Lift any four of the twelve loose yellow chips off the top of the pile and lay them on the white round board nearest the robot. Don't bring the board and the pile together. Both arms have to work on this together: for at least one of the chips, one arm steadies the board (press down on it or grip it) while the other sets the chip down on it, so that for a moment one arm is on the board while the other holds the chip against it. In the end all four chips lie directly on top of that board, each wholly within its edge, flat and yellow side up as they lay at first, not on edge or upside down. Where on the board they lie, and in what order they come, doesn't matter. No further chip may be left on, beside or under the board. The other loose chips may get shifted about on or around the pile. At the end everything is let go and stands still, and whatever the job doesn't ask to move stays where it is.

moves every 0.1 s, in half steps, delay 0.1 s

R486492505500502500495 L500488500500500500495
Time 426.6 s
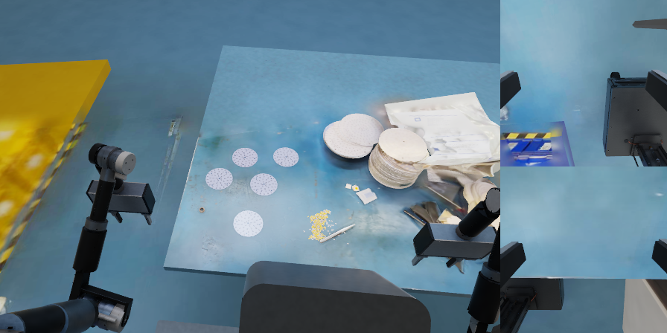C551 R624710338501600500600499494082e630706286 L420723373503600499600497492082e407705308

R471486510500504500495 L501474504501498499495
R438482525500506500495 L504448507503502497495
R413482535499510501495 L508428506503508494495
R394488542499510501495 L538424511508520485495
R385496544500512500495 L566430515512532478495
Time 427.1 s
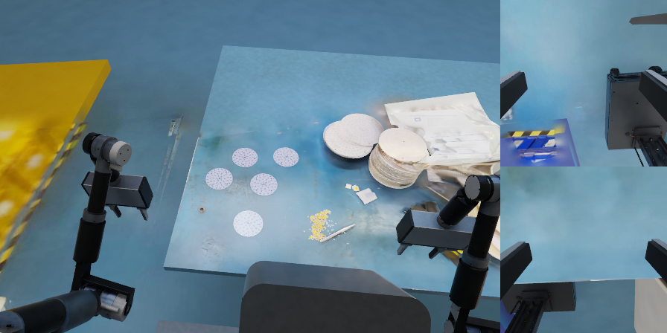C551 R610706344501600500599499487072e620703294 L422712372505600499599495486072e409702313

R383500544501512501495 L586452515515544472495
R383500544500512503495 L600470516517552468495
R384502543499512501495 L603486513517560462495e534502498
R384502543499512501495 L603494513517568460495
R384504543499508501495 L601494512518570458495
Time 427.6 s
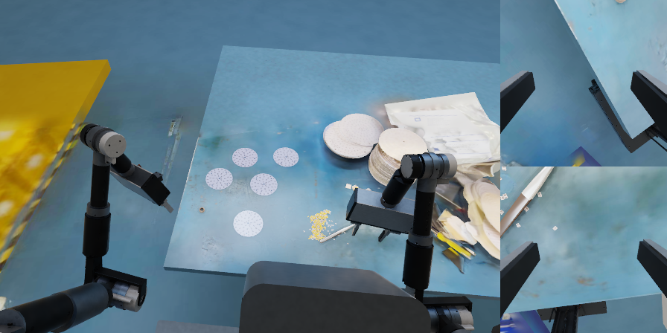C551 R581706356500600500596500473062e598698301 L446703375535594502574474437062e416699317

R384506540500506500495e439468519 L600496510520572457495
R408512531500504500495e461476514 L599498512520574454495
R434518523499500499495 L599498512518576455495
R457518513497500500495 L599500512518572458495
R471516508499500501495 L600502513518568458495
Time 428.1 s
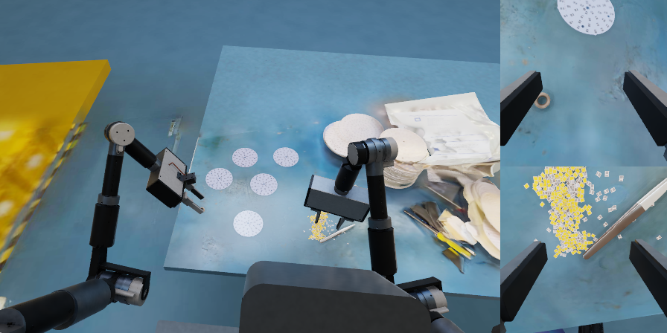C551 R558708365500600500595501469052e584692304 L473703377564574479500473404052e418697320

R483514505500500500495e511500506 L593510511514562462495
R489510500499500499495e520500509 L585518511512556466495
R499508501499500499495 L562522510512544472495
R496508501500500500495 L541520508509536478495
R494506500499500499495 L527514508506524486495e500460533
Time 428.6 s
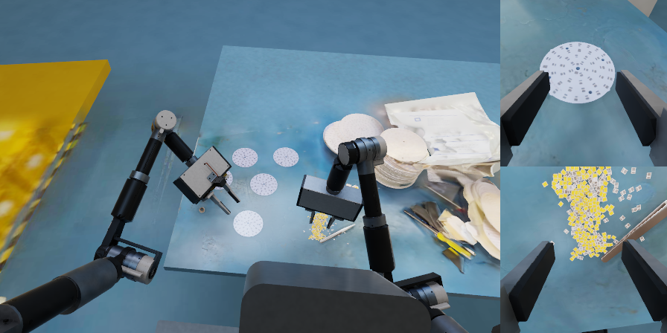C551 R554710367499600500595501469042e585691305 L494709378566557452444495417042e424686330

R496506498499500499495e514498506 L520508506502512493495e496472523
R496506498500500500495e518500508 L510508507500504497495
R500506500500500500495 L510504507501498499495
R497504500499500499495 L507498504501498499495
R499504499499500499495 L504496504499498499495
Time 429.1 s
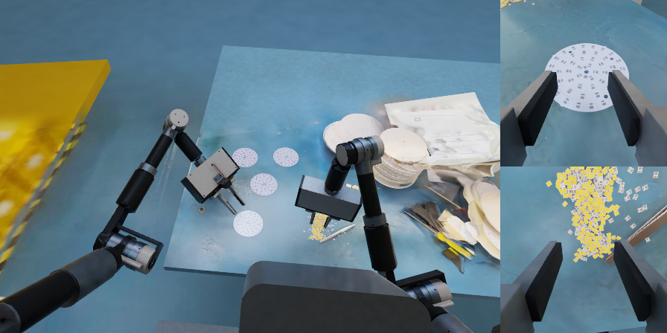C551 R553711367499600500595501469032e587691306 L497712379564555447436500423031e424681335

R499504499500500500495 L503496506499498499495
R499504499500500500495 L503496506501498499495
R499504499499500499495 L503496506501498499495
R500504497499500499495 L504496504500498500495
R499504499500500500495 L504496504499498499495
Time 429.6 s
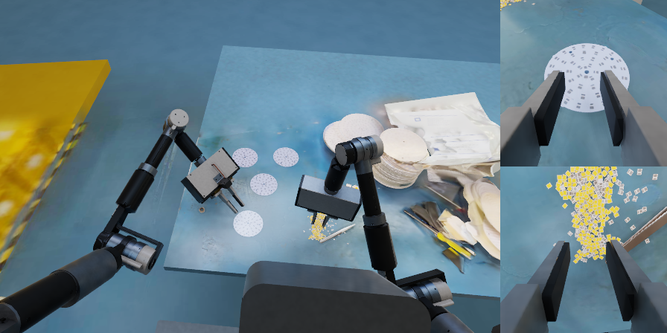C551 R553711367500600500595501469021e587691306 L497712379564555447436500423021e424681335

R499504499499500501495 L503496506500498497495
R500504497 L503496506
L501496504
L503496506
R499504499 L504496504
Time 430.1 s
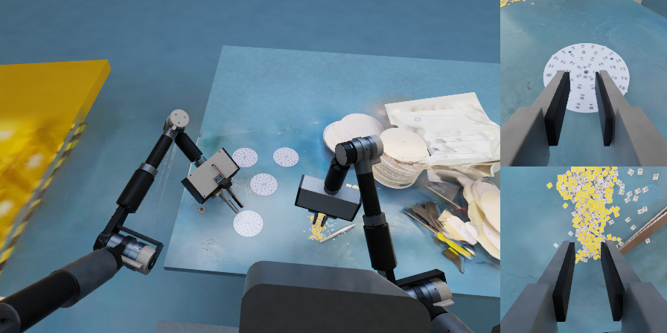C551 R553711367499600501595501469016e587691306 L498712378564555447436499423016e424681335

R499502499 L504496504
L503496506
R496512504 L503496506
R493524510 L504496504
R497524506 L503496503
R501520501501500499500 L501496504
R503516503e521506502 L503496506
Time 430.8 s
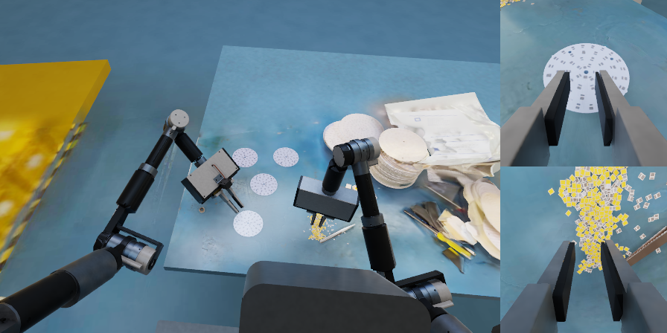C551 R552714368499600500595501468016e587692306 L498712378564555447436500423016e424681335

R503512500e524504505 L503496506
R507510502 L503496506
R503508500501502499500 L503496506
R503508500 L503496503
R501508499 L503496503
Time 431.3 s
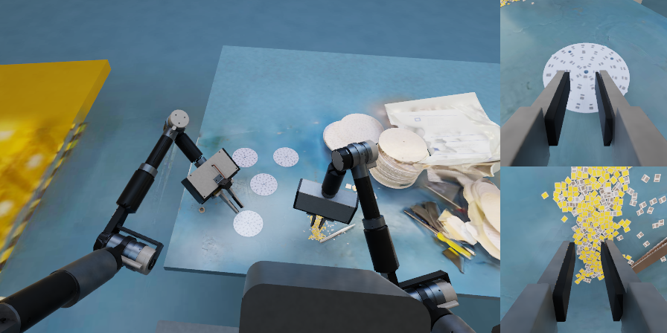C551 R553717369500600501595501468016e591693306 L498712378564555447436499423016e424681334

R501506499e517500506 L503498503
R501506499e518498508 L503498503
R504504502 L503498503
L503498503
L501496504
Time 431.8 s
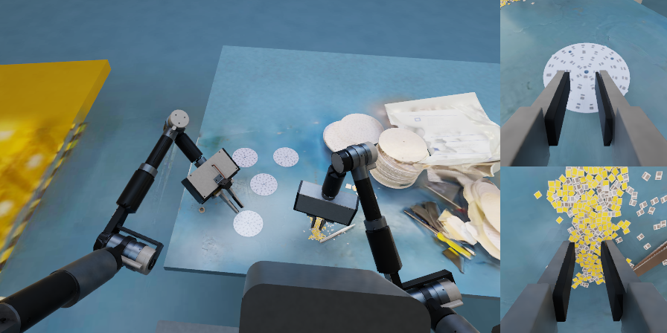C551 R553718369500600501595500468016e593693306 L498712378564555447436500423016e424681334

hold
hold
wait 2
R503504503
R503510506
R503510503
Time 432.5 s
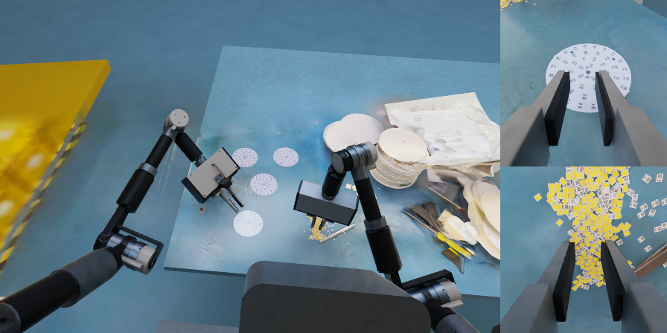C551 R554719369500600502595501468016e593693306 L498712379565555447437500423016e424681335

R503510500
R503506500
Re510498505
hold
hold
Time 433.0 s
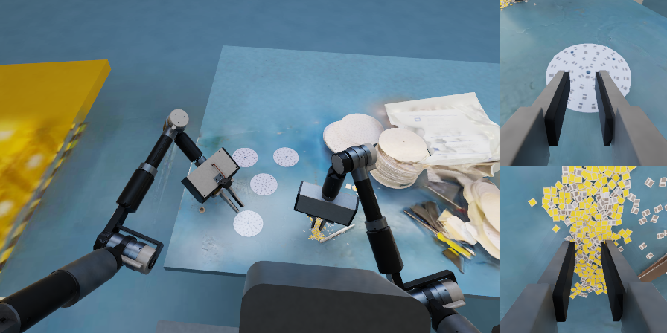C551 R554720369500600502595501468016e594694306 L498712379565555447437500423016e424681335

hold
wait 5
R500500500500500500495
R500500500500500500495
R499500501500500500495
R500500500500500500495
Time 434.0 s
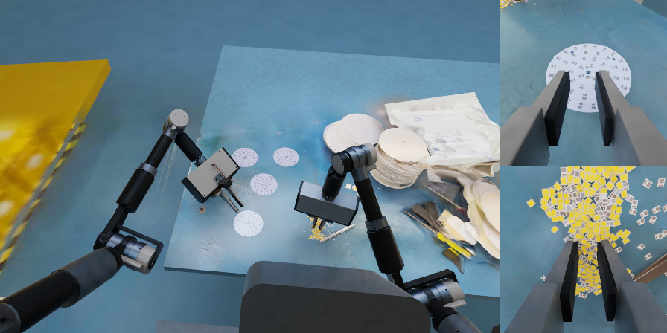C551 R554720369500600502595500468009e595694306 L498712379565555447437500423016e424681335

R500500500500500500495
hold
hold
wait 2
R500500500500500500509
hold
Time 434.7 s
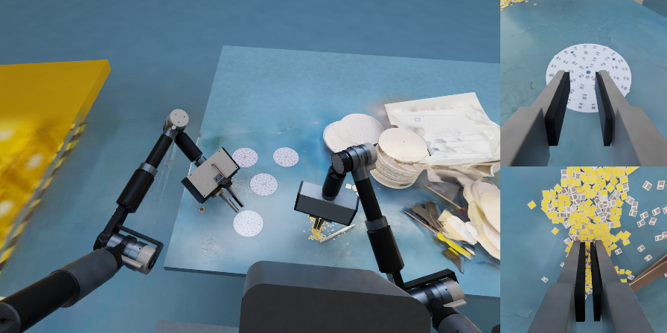C551 R554720370500600502595500468003e595693306 L498712379565555447437500423016e424681335

hold
hold
R500492500 L507510496
R500482500 L514520492
R476476498 L513524491
R452472496 L510524493
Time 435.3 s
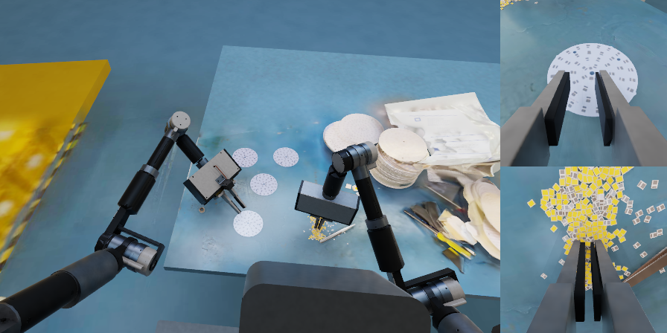C551 R554718369500600501595500468003e593693307 L500714378565555447437500422016e425681334

R414484490 L504518496
R387496488 L501514499
R376500485e431466505 L500510500e487498504
R375498486499498501500e432460506 L500508500e484498504
R384498488 L497508500
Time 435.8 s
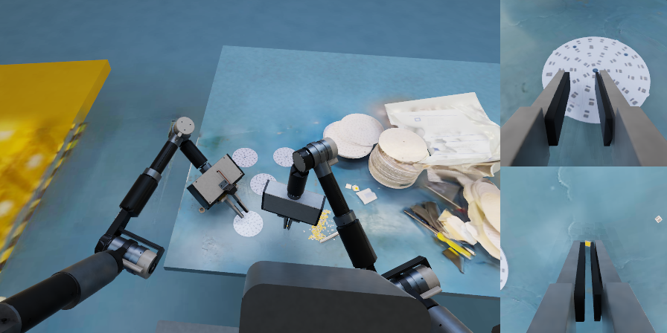C551 R528716367500600501594501467003e579686308 L501717377565554447437500422016e425682333

R390496485 L499506499
R420498488 L500506500
R445502491 L500506500
R469508496e501480518
R484508501
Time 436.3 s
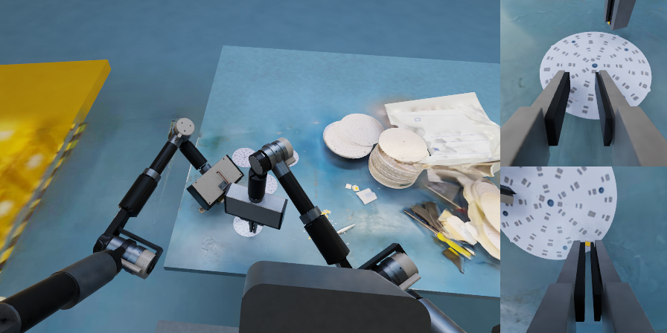C551 R506717364499600500595501468003e567678309 L501718377565554447437500422016e424682334

R492508500
R497508500 Le489496505
R497506500 Le486496505
R497506500 L497504500
R499506499
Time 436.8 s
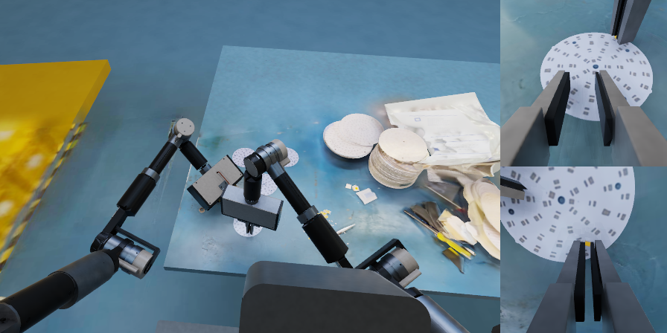C551 R505718364500600501595501468003e567677310 L501718377566554447437500422016e422682334

R499504499e508496509
Re510494510
R503500503
hold
hold
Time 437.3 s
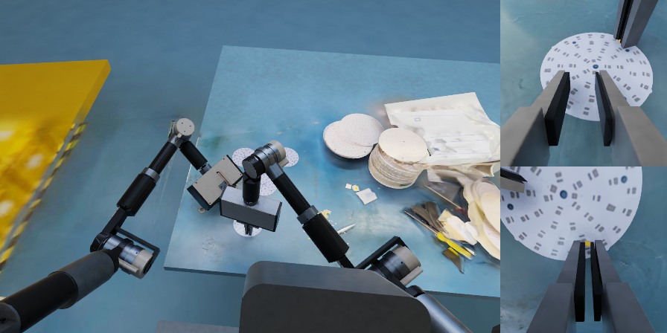C551 R504719364499600501595501468003e568677311 L501718377566554447437500422016e422682334

R501502501
R504504504
R504504504 L499504501
R503506503 L500504500
R501506501
R501506501
R500504500 L497504500
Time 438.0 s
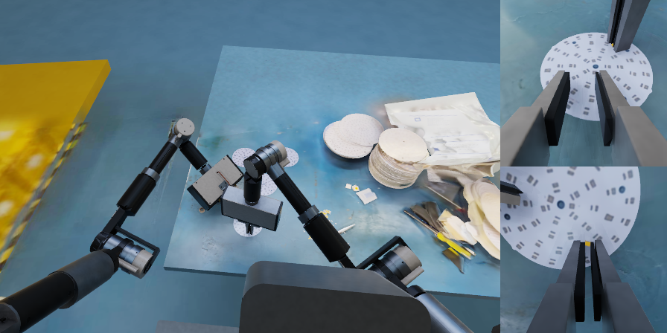C551 R505720365499600501595501468003e569677311 L501718377566554447437500422016e422682334

R500504500 L497504500
Re507496507
Re507496507
R503500500499500499514
R501500499497500500508
hold
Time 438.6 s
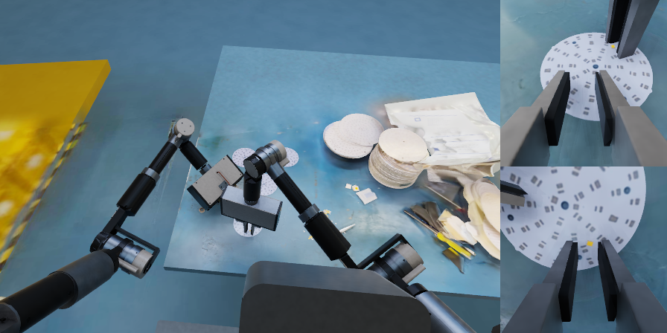C551 R504720365499600500595501468013e570676312 L501718377566554447437501422016e422682334

hold
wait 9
R500494500
R500488500
R514470503500500500506
R528452507500500500506
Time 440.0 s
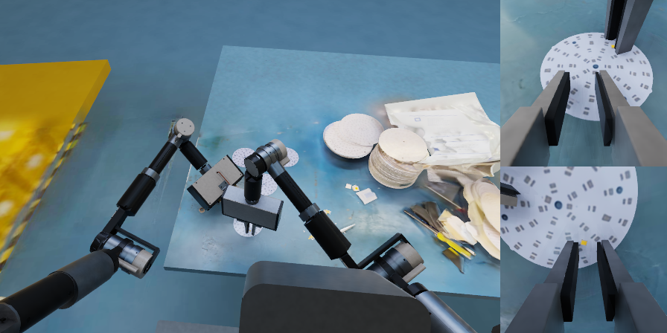C551 R506719365500600499595500468013e571676313 L501718377566554447437501422016e422682334

R567466519
R602488527
R619500531
R619502528
R619504528
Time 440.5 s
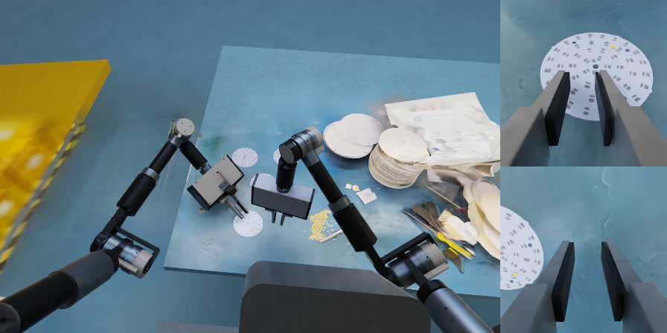C551 R528713370500600500595500469017e585679317 L501718377566554447437501422016e422682334

R618502526
R594504521
R572506518e534516493
R545508510e514516489
R525514504499502501500
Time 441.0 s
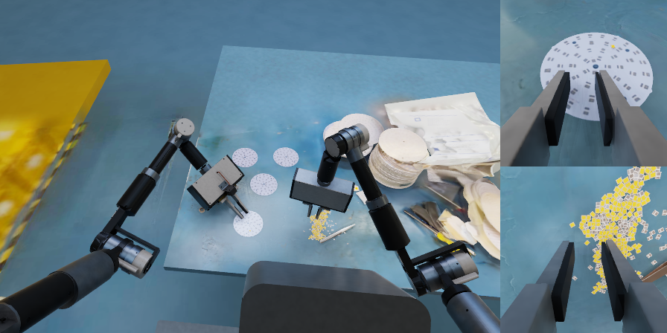C551 R552714376500600500595500468017e600684317 L501718377566554447437501422016e422682334

R513512502
R507510502
R504508502
R504508502
R503506500e490508493
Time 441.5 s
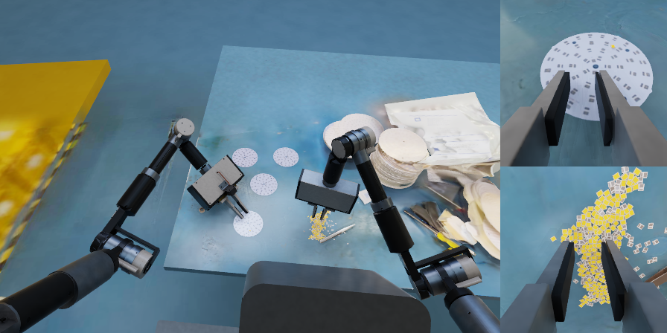C551 R555717376500600499595500468017e602685315 L501718377566554447437501422016e422682334

R501506499e488508490
R499506499
R500504500
hold
hold
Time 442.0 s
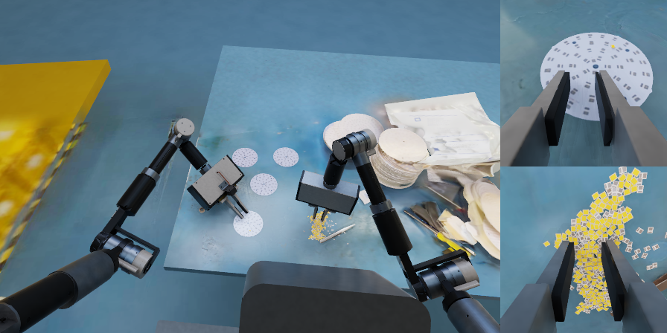C551 R556718376500600499595500468017e601687314 L501718377566554447437501422016e422682334

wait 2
R504506502
R507510502
R506510500
R504508502
R503504500
hold
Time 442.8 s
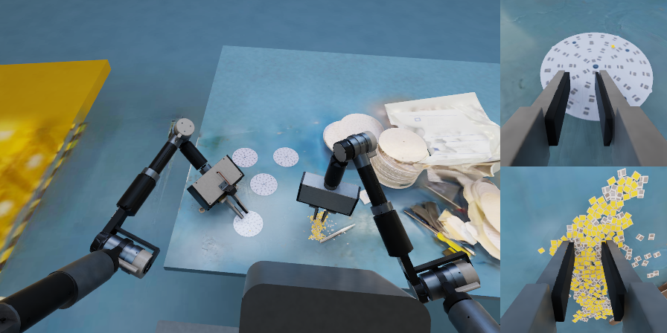C551 R556720377500600499595500468017e602687314 L501718377566554447437501422016e422682334

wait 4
R499498501
R500500500500500500495
R500500500500500500495
R500500500499500501495
R500500500500500500495
R499500501500500500495
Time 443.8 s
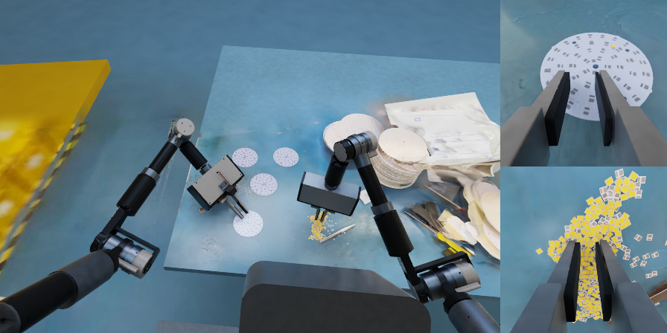C551 R557720376500600499595500468008e602687314 L501718377566554447437501422016e422682334

R500500500500500500495
hold
hold
hold
R500500500500500500509
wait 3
R499490501
R500482500
R482476498500512500500
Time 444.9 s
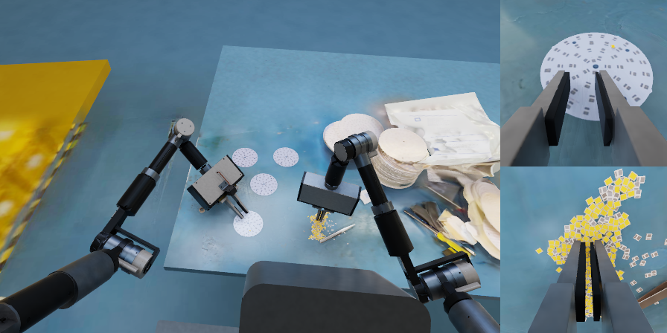C551 R557720376500600499595500468003e601687314 L501718377566554447437501422016e422682334

R463472496500524500500
R430482489500546500500
R406494484500566500500
R390498480501580501500
R389498478501590501500
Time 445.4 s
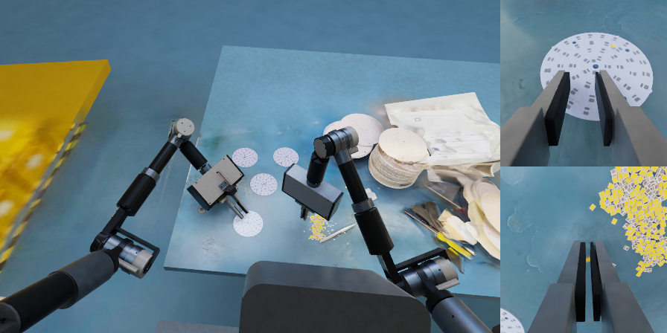C551 R542715374500600500571500430003e587684313 L501718377566554447437501422016e422682334

R392500478500592500500
R396500480499592501500
R416500483499584501500
R437500485500576500500
R461502493501558499500
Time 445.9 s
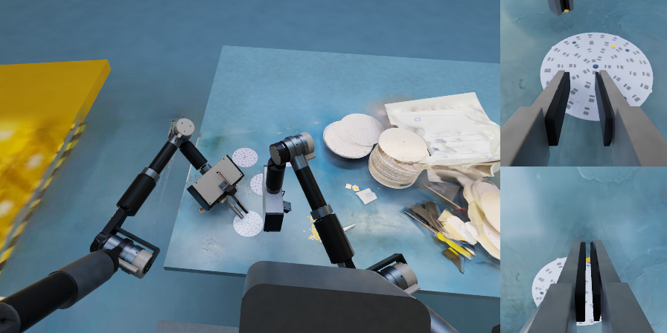C551 R517716370499600499492499400002e566680307 L501718377566554447437501422016e422682334

R477506496501542499500
R487508498500522500500
R493508501
R497506500
R497506500e512498510
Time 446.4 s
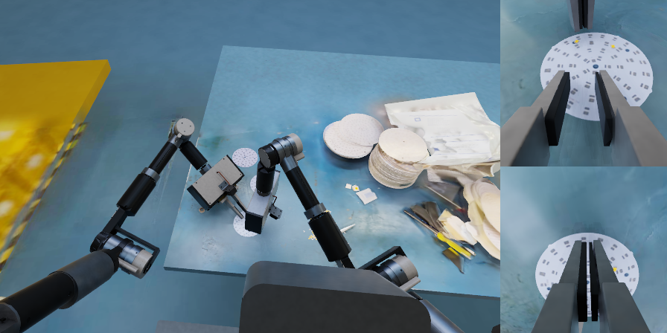C551 R512717369499600500467500406001e566678309 L501718377566554447437501422016e422682334

R497506500e517498512
R503504503
R500504500
R500504500
hold
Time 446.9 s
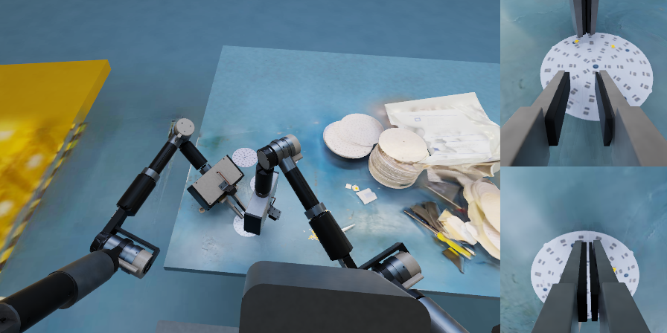C551 R511718369499600500467500406001e568678310 L501718377566554447437501422016e422682334

hold
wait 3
R516478502500500500516
R531456504500500500516
R570468511
R606488516
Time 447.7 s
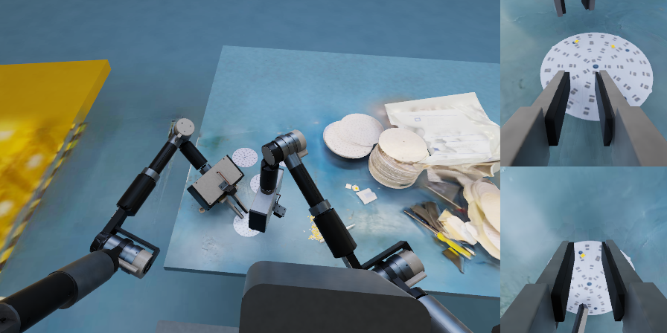C551 R517714369500600500467500405017e572678311 L501718377566554447437501422016e422682334

R621500518
R621504515
R599506512500502497500
R576506511
R546508509
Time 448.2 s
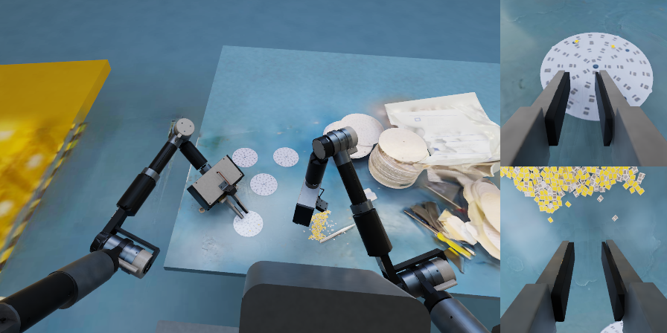C551 R545713373501600500467500406017e589685313 L501718377566554447437501422016e422682334

R530514505
R516514502
R508512500
R506508500
R503506500
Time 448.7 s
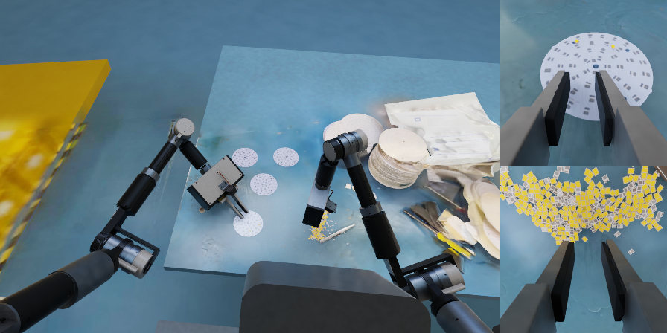C551 R550716374501600500467500406017e593687312 L501718377566554447437501422016e422682334

R501506501
R503506500
R503506500
R501506501
hold
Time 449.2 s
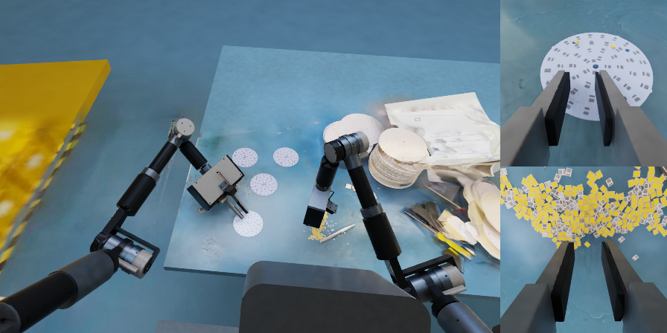C551 R551717374501600500466501406017e594688312 L501718377566554447437501422016e422682334

hold
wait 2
R503506500
R507512499
R507512499
R504510502
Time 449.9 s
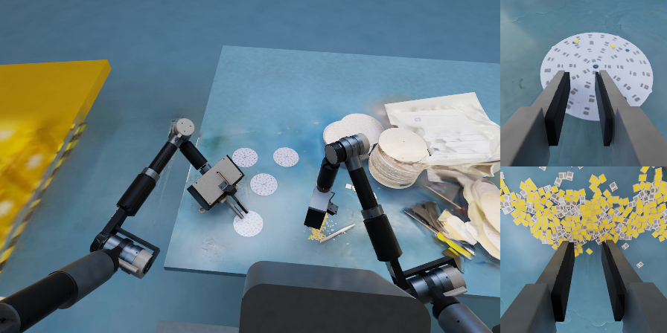C551 R552719374501600500466500406017e595689311 L501718377566554447437501422016e422682334

R501506501
hold
hold
hold
R500500500500500500495
R500500500500500500495
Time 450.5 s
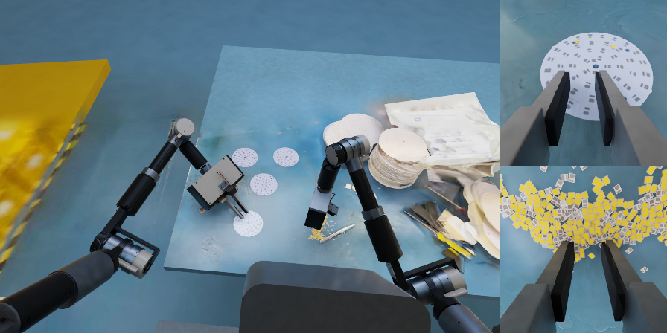C551 R552720374500600500466500406015e595689311 L501718377566554447437501422016e422682334

R500500500500500500495
R500500500500500500495
R500500500500500500495
R500500500500500500495
hold
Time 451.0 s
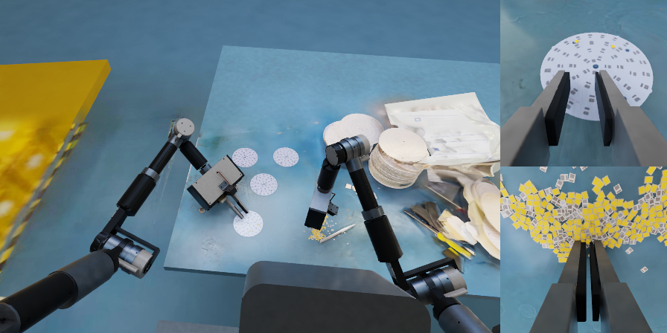C551 R552720374500600500466500406002e595689311 L501718377566554447437501422016e422682334

hold
hold
R500500500500500500509
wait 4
R500490500
R500482500
R494482500500506500500
R490482498500512500500
R477484496500528500500
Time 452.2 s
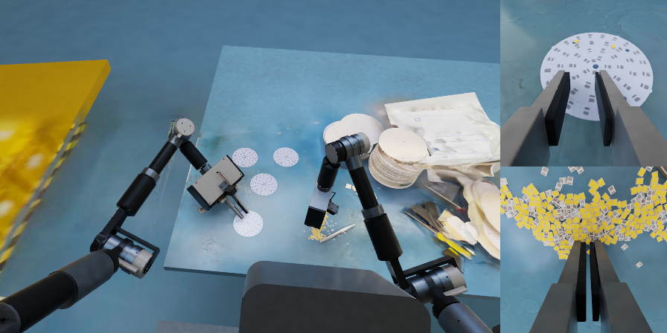C551 R552718374501600500464500407002e594688311 L501718377566554447437501422016e422682334

R468486495500540500500
R458492490500552500500
R452496490500562500500
R445500488501570501500
R442500488501576501500e347488424
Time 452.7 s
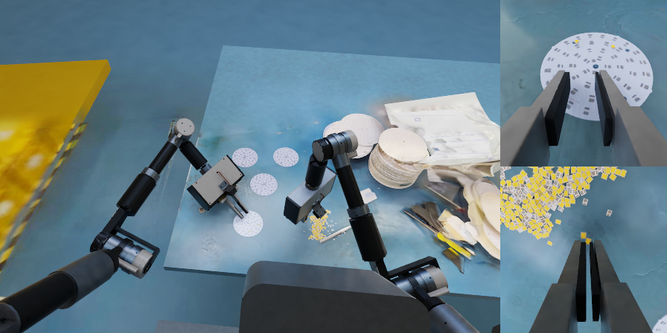C551 R543715373502600500424502435002e582687309 L501718377566554447437501422016e422682334

R460504483499546520500
R472504479498514521500
R499504496
hold
hold
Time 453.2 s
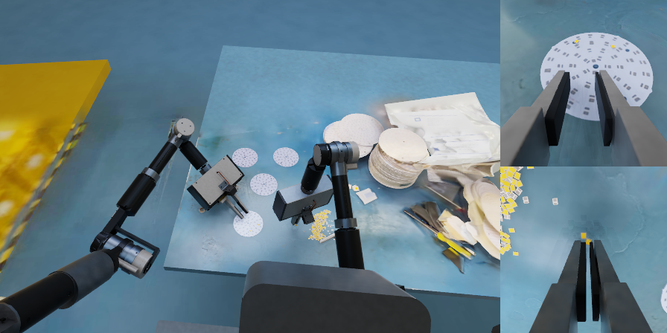C551 R537716371493600501409494459002e565687299 L501718377566554447437501422016e422682334

hold
R482500501500492500500
R465498500500484497500
R433498502502468496500
R408498504502456496500
R408498504502452493500
R415496506502448493500
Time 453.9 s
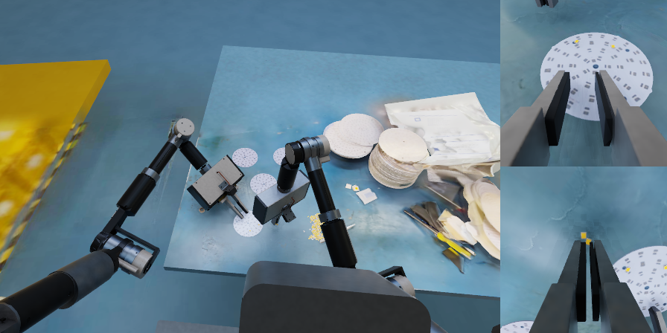C551 R520716371495600499423496436002e565682304 L501718377566554447437501422016e422682334

R440500507503450494500
R464502506503454494500
R479506501502468496500
R490506504502480496500
R493508501500490497500
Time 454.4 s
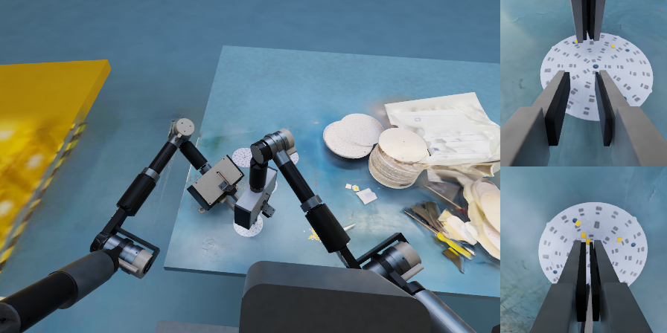C551 R507717371499600500454499411002e567673313 L501718377566554447437501422016e422682334

R499506501
R500506500
R499506501
R499506501
R500504500
